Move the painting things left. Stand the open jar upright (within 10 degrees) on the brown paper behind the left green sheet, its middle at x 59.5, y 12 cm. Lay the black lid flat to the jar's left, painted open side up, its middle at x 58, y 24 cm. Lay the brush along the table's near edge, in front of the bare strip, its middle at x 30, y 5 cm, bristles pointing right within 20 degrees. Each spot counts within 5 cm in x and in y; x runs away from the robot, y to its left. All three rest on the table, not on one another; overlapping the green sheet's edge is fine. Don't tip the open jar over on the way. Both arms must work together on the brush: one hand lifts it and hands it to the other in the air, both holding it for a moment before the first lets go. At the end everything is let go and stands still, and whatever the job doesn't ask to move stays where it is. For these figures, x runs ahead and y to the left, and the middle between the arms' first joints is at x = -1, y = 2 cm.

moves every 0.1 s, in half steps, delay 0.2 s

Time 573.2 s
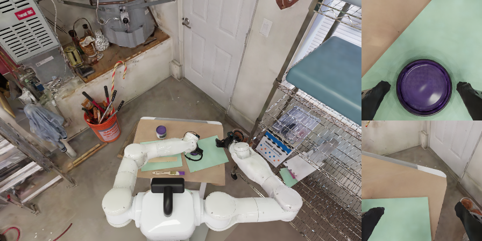C556 R571795423481564574597500524084e612728304 L527828415519594529583500445084e444751368

L504516502e508492503
L501514506
L501508504
L502502500500500500460
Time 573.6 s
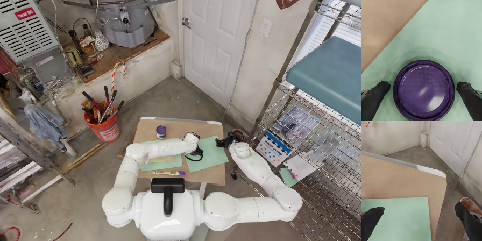C556 R571795423481564574597500524084e612728304 L528831416519594528583500445084e446751368

L502500498500500498460
L500500500500500498460
L500502500500500500460
L500502500500500500460
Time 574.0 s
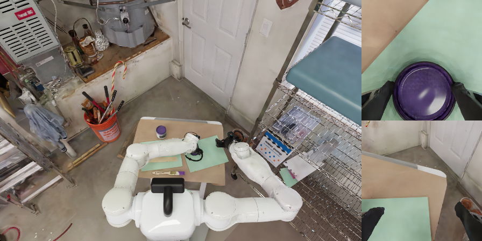C556 R571795423481564574597500524084e612728304 L528831416519594529583500445070e446751368

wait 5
L498478500
L496454500
L477444509
L460452511502498498490
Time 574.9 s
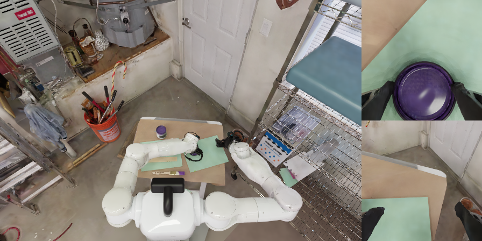C556 R571795423481564574597500524084e612728304 L527830416519594528583500445070e444750368

L442474513
L440486511500498500490
L436494512500496500490
L438496512
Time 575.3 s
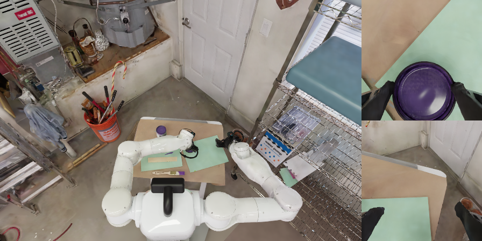C556 R571795423481564574597500524084e612728304 L518823417518594529584500446070e435747369

L436498512502498500490
L434496514502496500490
L436498512
L434498512
